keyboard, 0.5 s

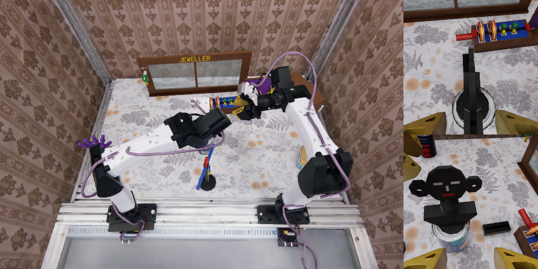R 100 658 495, -85 50 18, 16 -7 98, 33. L -27 665 446, 2 65 76, 100 -1 -2, 34. Camera 947, -3 86 50, 100 4 0

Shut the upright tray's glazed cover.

L> x1
